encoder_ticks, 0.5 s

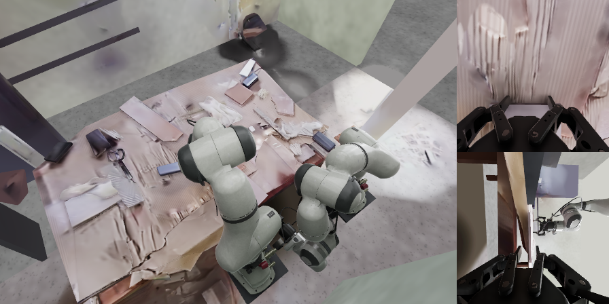R joints 89 62 22 -123 -87 67 93, 113 83 -3, 99 15 7, -7 -1 100, 38. L joints 7 21 -22 -140 30 160 -50, 464 150 21, 8 1 -100, 13 -99 0, 88. Camera -126 472 1154, 47 -31 -83, -56 -83 0
3060,2756,2304,650,1055,2809,3105,38,2129,2288,1795,456,2394,3874,1475,88

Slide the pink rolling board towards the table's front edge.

3060,2756,2304,650,1055,2809,3105,38,2143,2256,1768,431,2364,3869,1499,88
